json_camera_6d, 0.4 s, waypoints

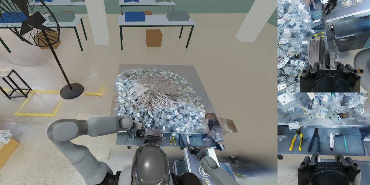R 479 502 1207, 0 3 100, 100 3 0, 45. L 47 331 1034, 46 48 75, -14 87 -48, 41. Camera 1280, 2 -69 -72
{"right": {"position": [0.479, 0.502, 1.207], "rotation": [0.029, -0.999, 0.025, 1.000, 0.029, -0.002], "gripper": 0.045}, "left": {"position": [0.047, 0.331, 1.034], "rotation": [0.879, -0.116, -0.463, -0.138, 0.867, -0.479], "gripper": 0.041}}

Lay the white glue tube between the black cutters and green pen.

{"done": true}
